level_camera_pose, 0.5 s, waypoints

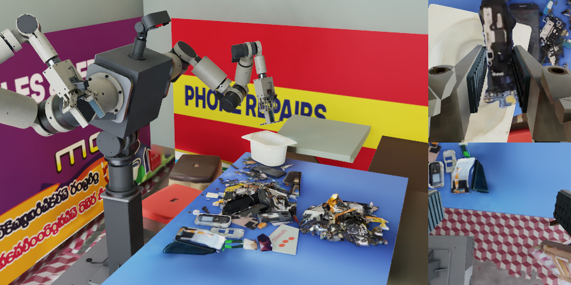R -330 409 1293, 55 82 -16, -32 3 -95, 76. L 240 628 2001, 19 95 -26, -69 -6 -72, 20. Camera 833, 0 34 94, 100 0 0
R418602573555582484468503405076 L560657750519595474431494428020

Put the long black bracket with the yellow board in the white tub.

L564682755513597478433493426008
